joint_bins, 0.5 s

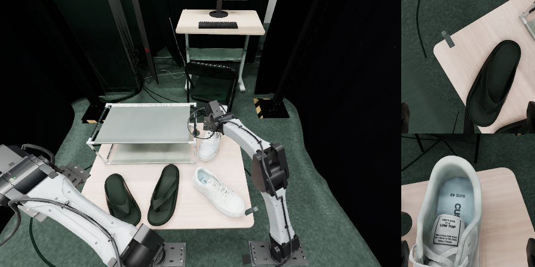R joints 26 130 116 -40 24 29, 545 -38 141, 65 -13 -75, -18 -98 1, 98. L joints 60 76 97 -83 0 0, 141 468 311, 23 40 -89, 86 -51 0, 98. Camera -52 65 816, 63 -1 -78, -2 -100 0

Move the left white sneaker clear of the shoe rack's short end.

128 160 161 114 122 133 255 128 128 128 128 128 128 255
